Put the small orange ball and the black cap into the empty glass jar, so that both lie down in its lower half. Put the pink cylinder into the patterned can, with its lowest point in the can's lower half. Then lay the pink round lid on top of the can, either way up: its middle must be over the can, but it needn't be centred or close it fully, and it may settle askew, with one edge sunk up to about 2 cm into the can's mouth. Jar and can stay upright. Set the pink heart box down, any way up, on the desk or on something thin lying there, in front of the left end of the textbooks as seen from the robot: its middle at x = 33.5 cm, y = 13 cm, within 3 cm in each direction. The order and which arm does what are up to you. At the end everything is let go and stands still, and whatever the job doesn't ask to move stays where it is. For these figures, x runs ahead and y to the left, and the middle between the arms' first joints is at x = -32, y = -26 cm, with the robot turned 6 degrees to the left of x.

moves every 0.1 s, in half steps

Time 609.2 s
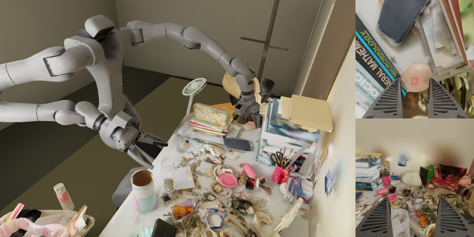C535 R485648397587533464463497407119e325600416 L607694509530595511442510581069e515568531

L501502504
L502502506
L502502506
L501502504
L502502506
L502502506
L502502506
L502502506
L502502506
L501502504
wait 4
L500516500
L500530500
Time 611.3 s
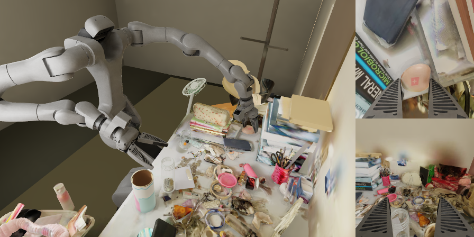C535 R485648397587533464463497407119e324602420 L607703510531594512442509581069e514576527

L498510494
R501498502500500500460e497510522 L500504494498502501514
R501498502500500500460e496512525 L500500494498502501510
R499498498500500500460 L499498492498500501506
R500498500500500500466 L500498494
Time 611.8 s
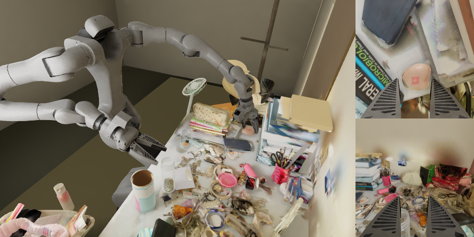C535 R485648397587533464463497407057e324603423 L607704510531594512442509581079e514576527

R499498498500500500473 L498482494
R499500498500500500493e498508518 L496466495
Re499510520 L497438499
L497432503
L499436503498500501500
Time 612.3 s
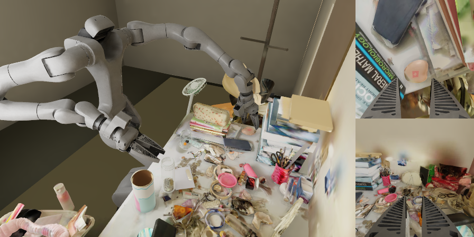C535 R485648397587533464463497407039e324604426 L606694510530595511443509581079e515568532

L497448503
L492458503
Re500508517 L494466502499498503500
Re500510519 L497470503
L497476499
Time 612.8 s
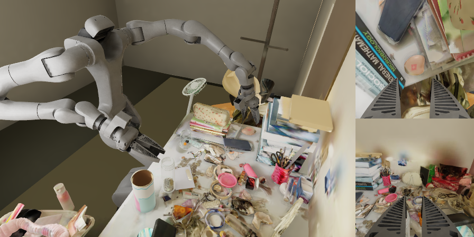C535 R485648397587533464463497407039e323605428 L605687511529595512442508581079e515561535

L494480496
L495484498
L497486499
L498486501499500503500
Re501508515 L498486501
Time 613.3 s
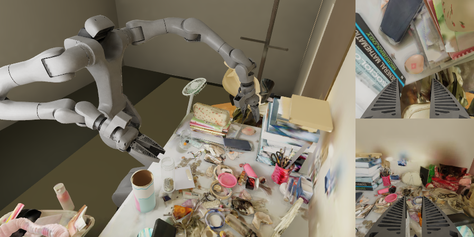C535 R485648397587533464463497407039e323605428 L604683511528595512443507582079e515559537

Re500508517 L497486499
L497490497
L496496495
L497498497
L499498496
L499498496
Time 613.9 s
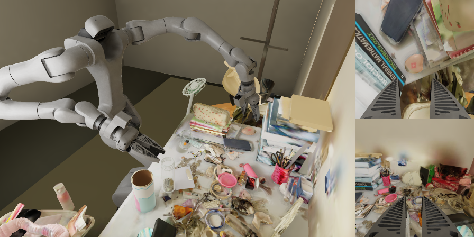C535 R485648397587533464463497407039e323606430 L604682511528595511443507582079e515558537

L499498496
L497498497
L497498497
L497498497
L499498496
L499498496
L497498497
L496498495
L497498497
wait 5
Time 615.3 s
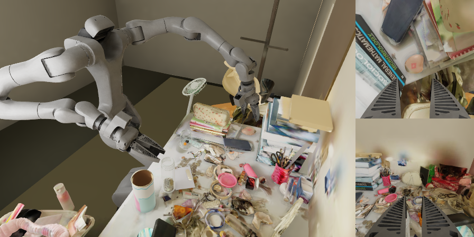C535 R485648397587533464463497407039e324606430 L603682511528595511443508582079e515558537

hold
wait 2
R507500502497498499500e504506499
R524498508494492496500e511524496
R547498513489484493500e524546489
R570498517485476493500e539566484
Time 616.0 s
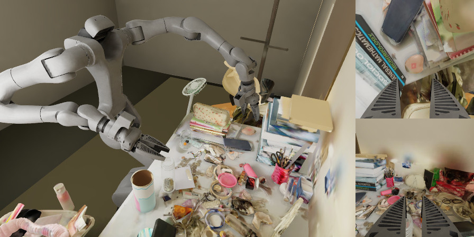C535 R491647400591529470471493405039e327612429 L603682511528595511443508582079e515558537

R586500520480470492500e555580476
R595502521476466494500e568588471
R600506519473466495500e581590466
R605510513473466497500e595588463
R603512503472468499500e602580459
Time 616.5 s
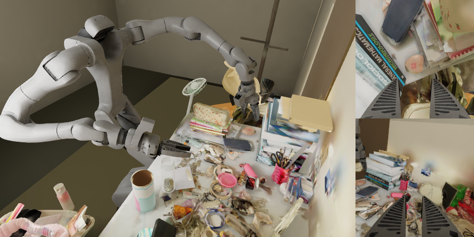C535 R514651407597523494500474404039e345632422 L603682511528595511443508582079e515558537

R597510493473472501500e606568457
R588508485476474504500e604554458
R577506478479480506500e596542461
R563502475481486507500e581528466
R546500479487490505500e563518473
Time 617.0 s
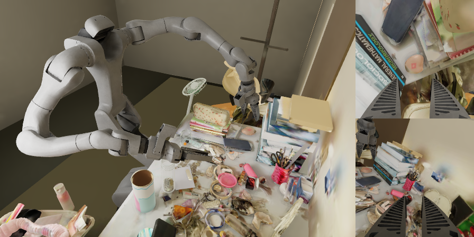C535 R532655405596528508520457412039e366643414 L603682511528595511443508582079e515558537

R528496483492494503500e539510484
R514498491e518504491
R504500494
hold
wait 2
R504504499e504502501
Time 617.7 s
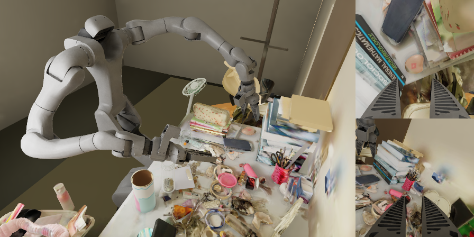C535 R534655403595529509522455413039e372645412 L603682511528595511443508582079e515558537

R518512498497498499500e520508503
R538522499494494500500e543518508
R558530502492490501500e568524512
R577536513490486502500e592528514
R594544530487482505500e612524517
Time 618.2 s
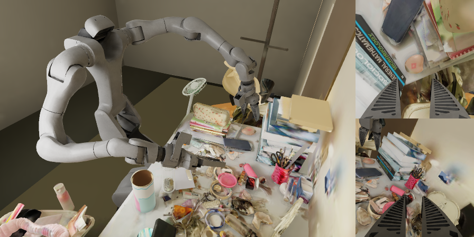C535 R546666406593534515532450419039e386649415 L603682511528595511443508582079e515558537

R606550551482476509500e630518519
R612552574478468510500e645506520
R611550596473462514500e654492521
R605548609468458518500e659476521
R594542606461456521500e659460521
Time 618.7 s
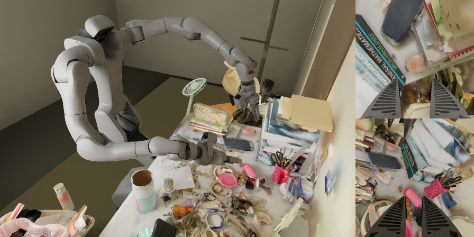C535 R569686429577554532563441449039e420648420 L603682511528595511443508582079e515558537

R576534594455456523500e650444522
R558524573451456522500e640434524
R543512542447460523500e625426523
R530502513447466523500e608424523
R523486487450474520500e589426523
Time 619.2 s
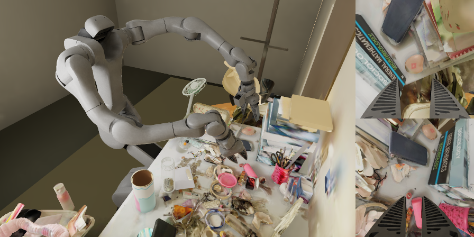C535 R576696439550583522585448501039e450633425 L603682511528595511443508582079e515558537

R516480475455480516500e569436520
R512476474465486510500e548450515
R508480482481492505500e529470509
R504488494492496503500e512486504
R503496501
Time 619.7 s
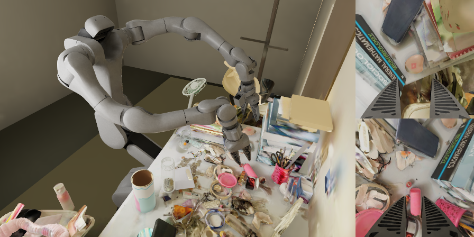C535 R578693434543590508588457519039e459624428 L603682511528595511443508582079e515558537

R501498504
R501498504
R501498504
R499498504
R499500504
R499500504
R499502504
R499502504
R499502504
R499502504
R499502504
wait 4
R514516503
R523530504501500497500
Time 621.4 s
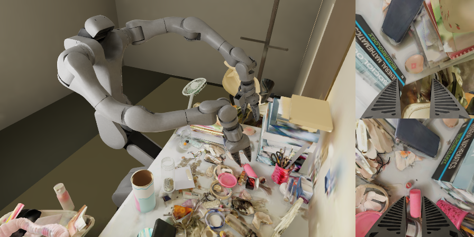C535 R579696435543590508588457519039e460623429 L603682511528595511443508582079e515558537

R527526503
R520522501
R515516501
R513510500
R511508500
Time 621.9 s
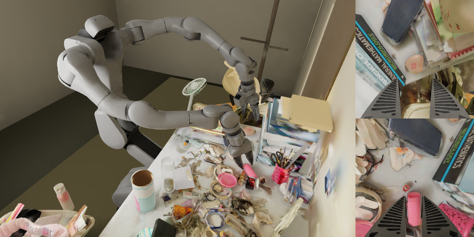C535 R582701435543590508588456519039e463620432 L603682511528595511443508582079e515558537

R511506500
R508504499
R508502497e507490495
R508502497
R509500490
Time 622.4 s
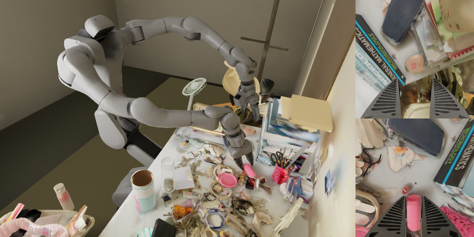C535 R584704436543590508588456520039e464618433 L603682511528595511443508581079e515558537

R508500493
R506498500
R505494502
R503494503
R503494503
R503494501
R503496501
R503496501
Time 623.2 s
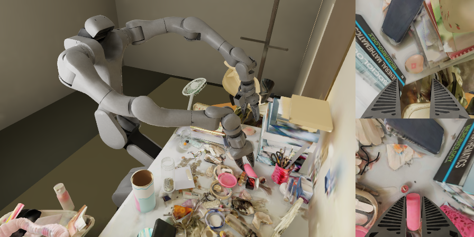C535 R584705435543590508588456519039e465617433 L603682511528595511443508581079e515558537

R502496499
R503494501
R503494501
R502496499
hold
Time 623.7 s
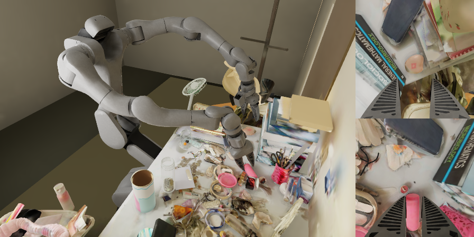C535 R585704436544590508588456519039e465617433 L603682511528595511443508581079e515558537

hold
R501500497500500500495
R501502497500500500495
R502498499500500500486
R503496503500500500490
R503494503500500500493
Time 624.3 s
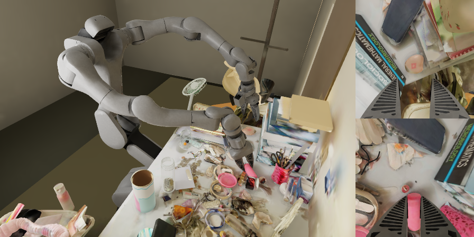C535 R584705435543590508588456519031e465616433 L603682511528595511443508581079e515558537

R503494503502500499493
R503480501502500499493
R503466501
R506448504505500496490
R510438511509500495490
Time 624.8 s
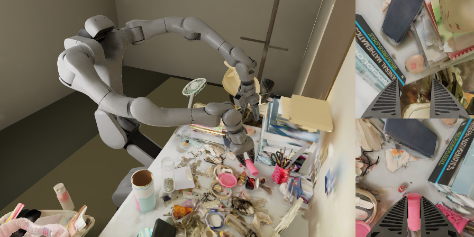C535 R585697437544589510587455519031e465617431 L603682511528595511443508581079e515558537

R518432521516498492504
R524428530522498490500
R515456518514498493500
R506486504
hold
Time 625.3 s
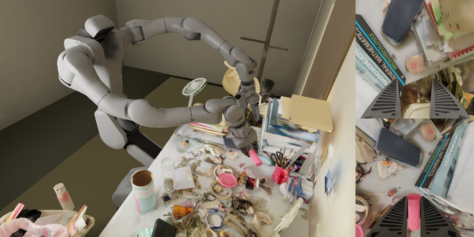C535 R588687442548585520584449516031e464617429 L603682511528595511443508581079e515558537

hold
R501496497
R501496497
R502496499500500500490
hold
R500496500500500500504e499500492
R501496502e498500490
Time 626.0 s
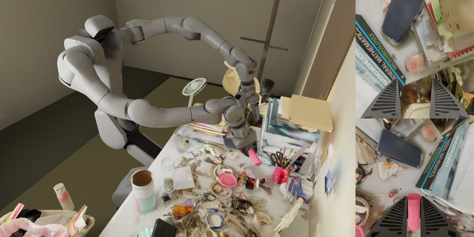C535 R588688442548585521585449516031e464617428 L603682511528595511443508581079e515558537

R504494492
R504494494
R503494497
R504494499
R504496499500502500490
R504496499500502500504
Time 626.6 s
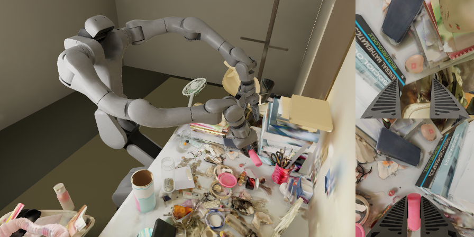C535 R588687441548585520585449515031e464617428 L603682511528595511443508581079e515558537

R502496499
R503496501
hold
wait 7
R498500505504500499500e497504499
R495500521513502500500e491512499
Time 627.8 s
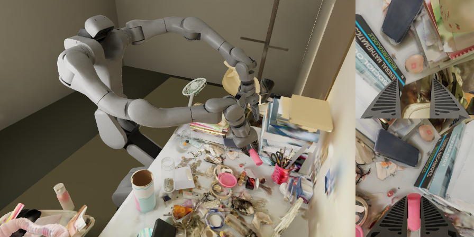C535 R589686443549585522584448514031e464617428 L603682511528595511443508581079e515558537

R489502540523506500500e485522501
R483500553534510500500e475536503
R477496559545514501500e465548502
R469492556554518502500e455556504
R466482540560524502500e444566505
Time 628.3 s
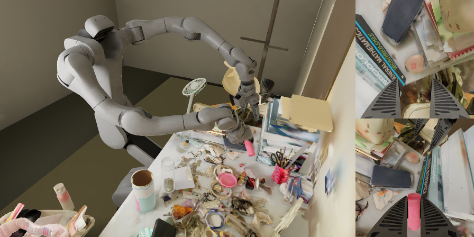C535 R585680457554571546583447483031e457626428 L603682511528595511443508581079e515558537

R457478518565528502500e432572507
R450472486566532501500e420574508
R439474450566536501500e409574507
R423478411565540502500e397572510
R404484375560542502500e387568511
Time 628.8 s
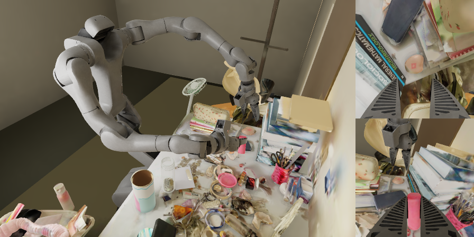C535 R576668448570540559571468438031e440641430 L603682511528595511443508581079e515558537

R380490350556544501500e374562511
R355494335549544501500e364554513
R329498328540542500500e356544514
R309496335530540502500e350532516
R294490353521536505500e347518517
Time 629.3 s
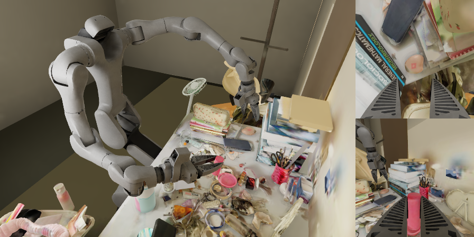C535 R536659401592515537537501407031e404653432 L603682511528595511443508581079e515558537

R289480381513532506500e347504517
R295468408506526506500e347492519
R305460438502520510500e353478517
R325456470498514513500e363468515
R349456495495508515500e376460515
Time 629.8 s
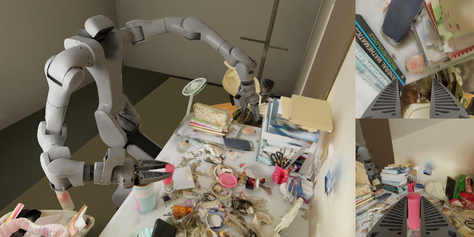C535 R493647381597517519518506402031e373651436 L603682511528595511443508581079e515558537

R373460514493502515500e390456514
R397464527493500515500e404454511
R420472533493498515500e419456510
R439480533495496515500e435460509
R456488526498496511500e453470504
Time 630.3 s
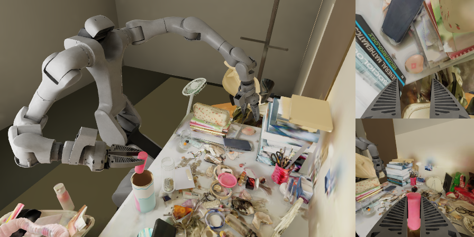C535 R469637387594529517517503402031e351641438 L603682511528595511443508581079e515558537

R475494520498498507500e472480504
R488500509e487490505
R494500502
hold
hold
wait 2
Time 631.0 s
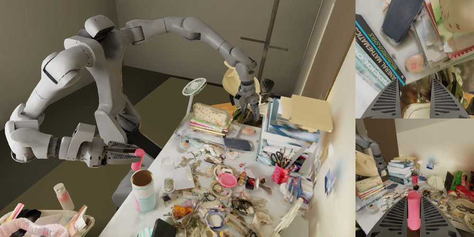C535 R467637389593531518518503402031e348639439 L603682511528595511443508581079e515558537

hold
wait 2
R509520497
R517540494
R511562494e478484510
R504568494e469476513
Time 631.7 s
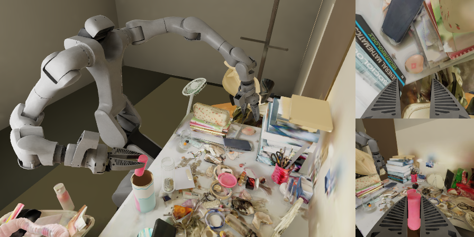C535 R469645388594531518518503402031e347638440 L603682511528595511443508581079e515558537

R496568499
R497558499
R499546498e483484500
R499538498e476480494
R496532501
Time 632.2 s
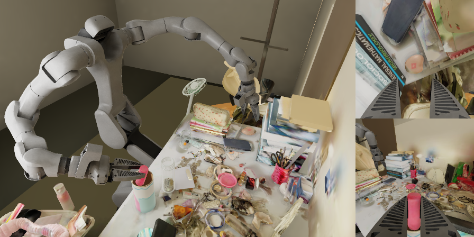C535 R469656387593531517517503402031e343634442 L603682511528595511443508581079e515558537

R499524503
R501520502
R501518502e484486491
R500516500e481482488
R499514503
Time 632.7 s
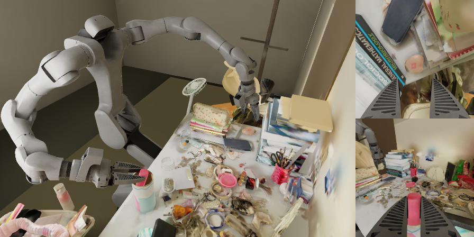C535 R468661387593531517517503402031e341632441 L603682511528595511443508581079e515558537

R499512504
R501512504
R501512502
R500510500e491492493
R503504501e491492493
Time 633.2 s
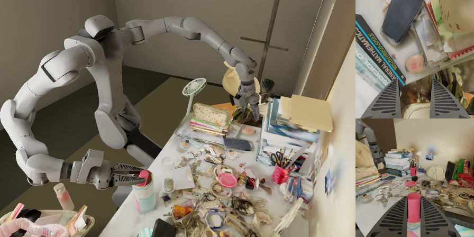C535 R468663387593531517517503402031e340632440 L603682511528595511443508581079e515558537

R501502504
R501502504
hold
hold
hold
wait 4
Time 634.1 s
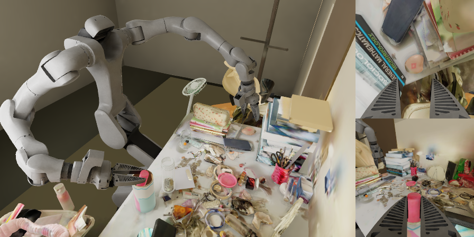C535 R468663388593531518518503402031e340631440 L603682511528595511443508581079e515558537

R500500500500500500514
R500500500500500500508
R500498500
hold
R500476500
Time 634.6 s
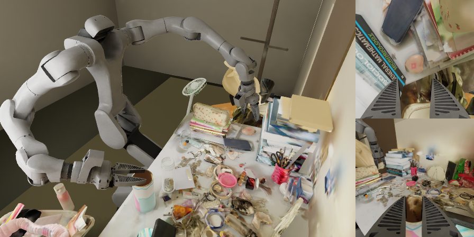C535 R469662388593531518518503402039e340631439 L603682511528595511443508581079e515558537

R503456501e482480485
R525434499497498499500e489486470
R545424501497496497500
R566416501495494493540
R575414501495494491540
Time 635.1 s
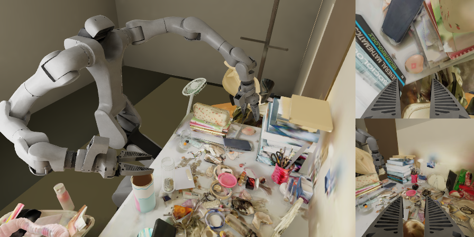C535 R478645388594528519520501402065e340630431 L603682511528595511443508581079e515558537

R549446499496496495538
R519478500499498496519
R504494499499500498510
hold
hold
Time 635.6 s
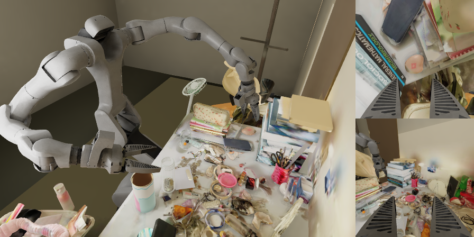C535 R482641388594527520521499402092e343632427 L603682511528595511443508581079e515558537

hold
R506500498502502499500e504504501
R524504496508504497500e516514496
R547512494514506497500e533528492
R571518491520508497500e552540485
R596524495525510497500e570548481
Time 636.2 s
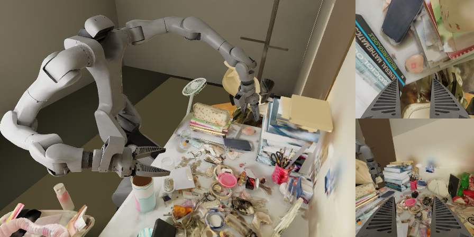C535 R493644388595523519517510402092e351637425 L603682511528595511443508581079e515558537

R617530505527508499500e587550477
R631538521527504503500e601550472
R643544538524502508500e614546469
R651548558522498513500e624538466
R649552576515494518500e631528463
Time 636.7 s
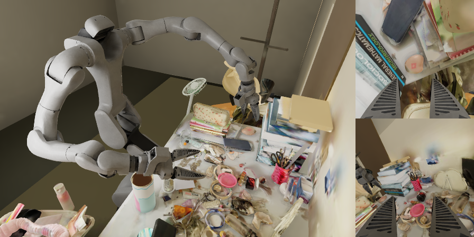C535 R527659400594527523513533407092e376648419 L603682511528595511443508581079e515558537

R639556586506490523500e634516460
R626558589498488529500e636504459
R606560581487486530500e634492458
R583560566479486531500e626480459
R564560541471488532500e615470459
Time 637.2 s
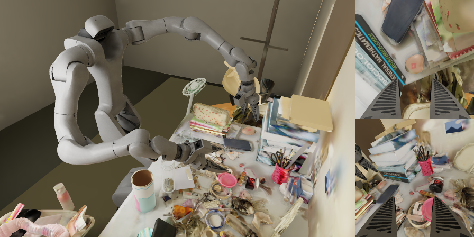C535 R552679423579553530515531406092e406648410 L603682511528595511443508581079e515558537

R545554512464490530500e605464462
R531546485461492527500e591460465
R519536465461494522500e578458468
R513524448464496517500e564460471
R507514444467498514500e551466477
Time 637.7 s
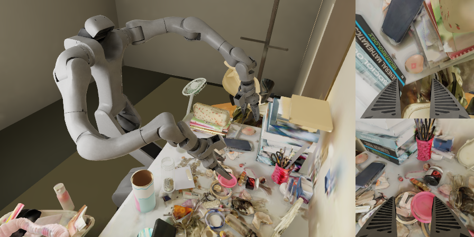C535 R556692420564576514518503402092e426640403 L603682511528595511443508581079e515558537

R504506452474500511500e539472484
R503500467486500507500e524482489
R502498482494500502500e511490494
R498500490
R499500492
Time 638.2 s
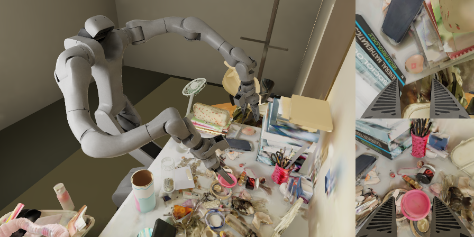C535 R557693415561579507518496402092e430636401 L603682511528595511443508581079e515558537

R499500496
hold
hold
R499502496
R499502496
R499502496
R499502496
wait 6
R501512497
R501522496
R498526494
R499522496e493490481
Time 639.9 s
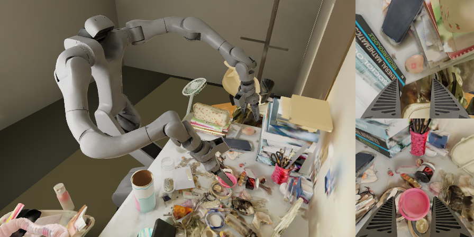C535 R556696415561579507518495402092e429636400 L603682511528595511443508581079e515558537

R497520499e494488479
R504510492
R505506496
R503508501
R501508502
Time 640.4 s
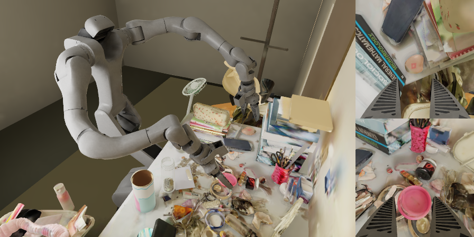C535 R557700414561579507518495402092e428635398 L603682511528595511443508581079e515558537

R500506500e500488483
R500508500e500486481
R505500490
R504498494
hold
